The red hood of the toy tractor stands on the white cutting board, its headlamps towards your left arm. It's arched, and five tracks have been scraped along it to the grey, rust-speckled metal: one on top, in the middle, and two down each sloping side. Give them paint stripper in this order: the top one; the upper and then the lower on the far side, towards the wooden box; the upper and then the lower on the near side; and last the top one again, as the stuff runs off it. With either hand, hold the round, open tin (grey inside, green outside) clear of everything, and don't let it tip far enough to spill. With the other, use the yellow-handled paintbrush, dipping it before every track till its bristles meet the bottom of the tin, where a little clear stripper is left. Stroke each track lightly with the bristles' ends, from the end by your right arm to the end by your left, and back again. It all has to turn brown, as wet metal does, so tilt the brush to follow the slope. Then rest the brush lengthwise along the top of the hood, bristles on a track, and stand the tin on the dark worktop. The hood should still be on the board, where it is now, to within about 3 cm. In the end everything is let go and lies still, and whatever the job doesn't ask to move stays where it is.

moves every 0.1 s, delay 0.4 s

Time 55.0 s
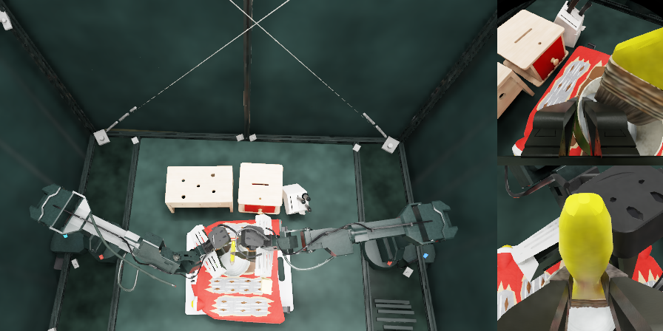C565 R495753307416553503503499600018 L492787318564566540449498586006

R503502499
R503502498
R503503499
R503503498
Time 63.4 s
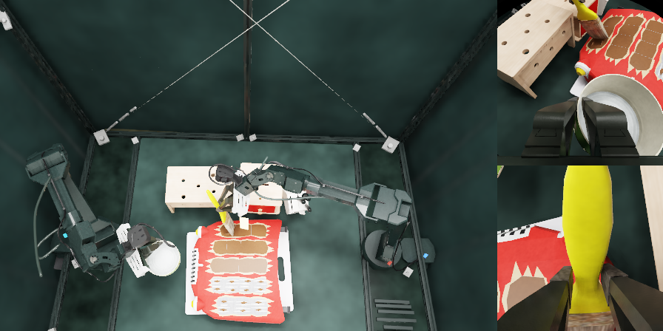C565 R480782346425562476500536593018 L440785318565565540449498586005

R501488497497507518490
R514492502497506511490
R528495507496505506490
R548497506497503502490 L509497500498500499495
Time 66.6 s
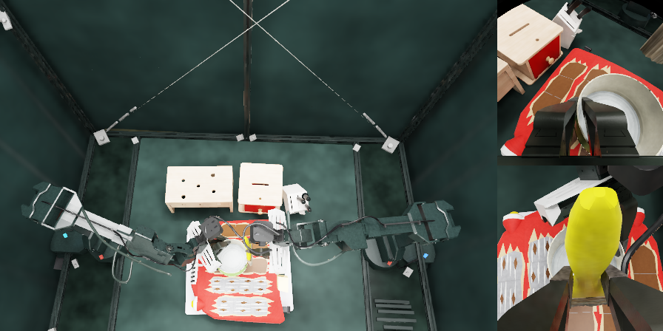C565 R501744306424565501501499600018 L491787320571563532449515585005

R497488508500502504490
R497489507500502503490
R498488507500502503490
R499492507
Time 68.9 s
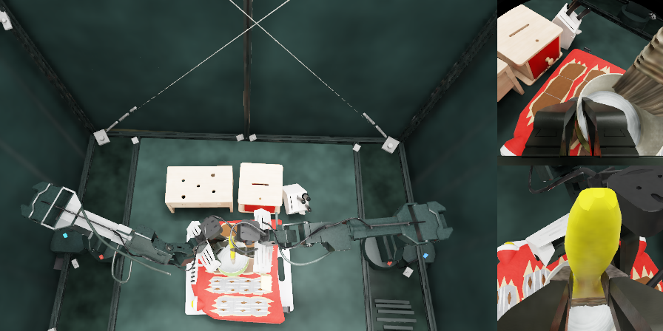C565 R494748308419558502502500600018 L491786320572562532449515585005

R502519500
R502512499
R502509500
R502507499
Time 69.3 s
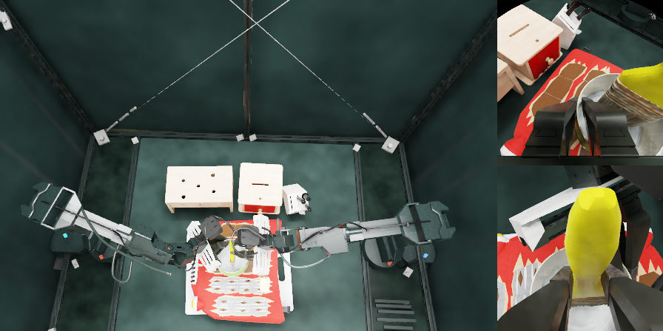C565 R494760309418557502502499600018 L491786320572562532449515585005

R503508499
R503508499
R502505499
R501503499
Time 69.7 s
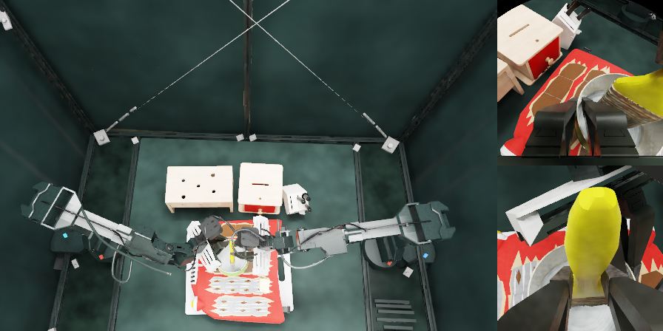C565 R494762309418557502502499600018 L491786320572562532449515585005

R501503499
R501503499
R501503499
R500502500
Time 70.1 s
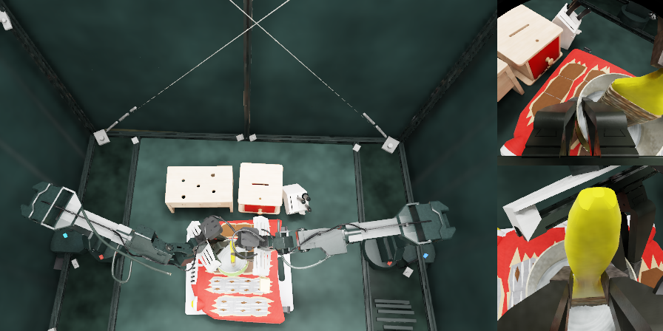C565 R494763309418558502502499600018 L491786320571562532449515585005

R500503500
R500502500
hold
R500503500
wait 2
R498475501499500502490 L500498500
R496449502499501506490 L499498500
R496429502499501506490 L499498500
R498421502499500505490 L499498499
R512432497500499504490
R524444494501499503490 L500498499
R540473485504499500490 L488498496500502500496
R551497477507499498490 L477497493500503499496
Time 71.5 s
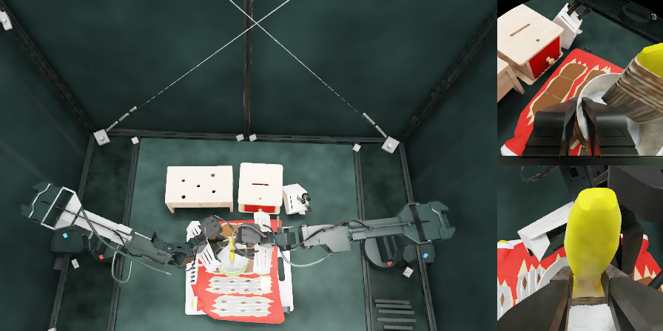C565 R494747308417556502502499600018 L491786320571563532449515584005

R544522465509499496490 L458502493
R530537459510500495490 L444507493
R517548454511500495490 L437509495501501502496
R511552454511500495490 L436510497501501503496
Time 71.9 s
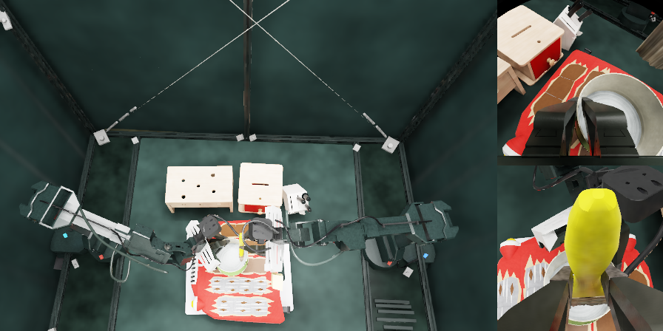C565 R503738307419558504502496600018 L489785320572562532449516584005

R508554463509500495490 L436511498502501503496
R506554473507500496490 L436511499502501503496
R504544488504500498490 L441511500502500503496
R501536498 L446510501502500503496
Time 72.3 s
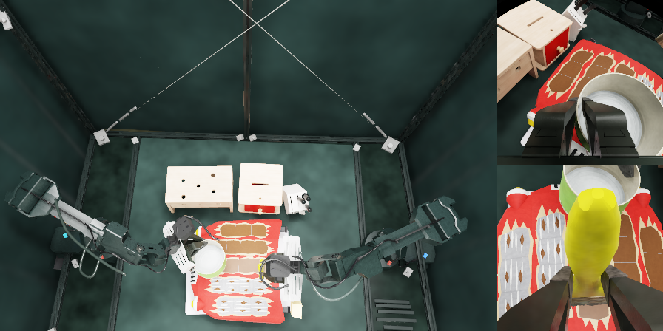C565 R514754290424564512502484599018 L469783318573561530451517585005

R499519502 L459509502502499503496
R498507501 L469509503503499502496
L483508503503499502496
R498497500 L492508502504500502496
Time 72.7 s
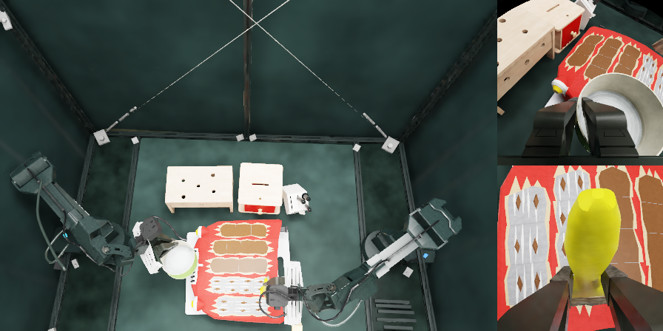C565 R516772284427567517502478597018 L448783317574561529450519585005

R498499500 L498507502504500501496
R498498500 L499507501504500501496
R498497500 L500507500503501501496
R499498500 L500507500504501501496
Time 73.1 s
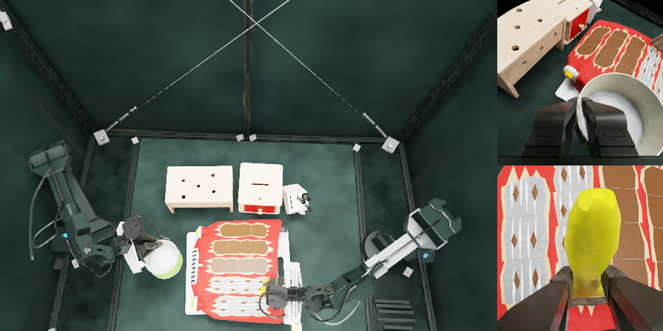C565 R516774284427567516501477597018 L441783318573562530450519585005

L500506500503500501496
L500503499
hold
hold
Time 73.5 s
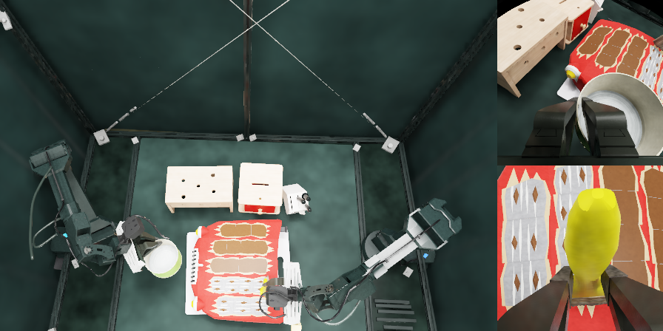C565 R516774284427566516501477597018 L440784318573562531450517585005

hold
hold
R500500500
R500503501
